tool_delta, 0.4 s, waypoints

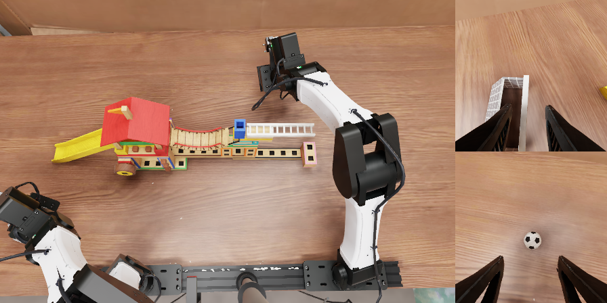R 122 793 520, -13 81 58, 97 0 22, 54. L -493 778 120, -70 68 23, 31 -1 95, 37. Camera 872, -1 94 34, 100 1 0

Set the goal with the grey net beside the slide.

R503499498500501500501 L474495526501495501500
